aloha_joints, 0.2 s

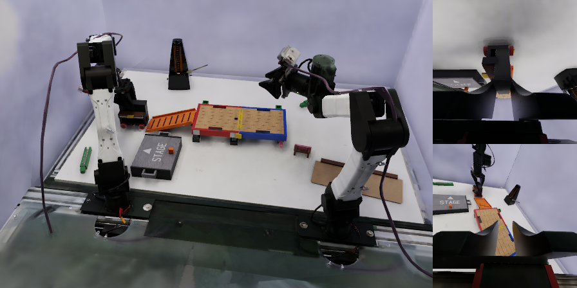R joints 18 76 42 36 -45 -21, 345 -80 260, 46 89 3, 82 -43 39, 33. L joints 20 126 108 -74 10 -71, 404 386 79, 3 -17 -99, 100 3 3, 29. Camera -714 -79 863, 77 11 -63, 14 -99 0
[0.348, 2.199, 1.888, -1.294, 0.179, -1.245, 0.32, 0.308, 1.325, 0.734, 0.634, -0.791, -0.366, 0.36]

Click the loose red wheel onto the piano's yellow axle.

[0.343, 2.190, 1.885, -1.289, 0.176, -1.250, 0.16, 0.308, 1.325, 0.734, 0.634, -0.791, -0.366, 0.37]
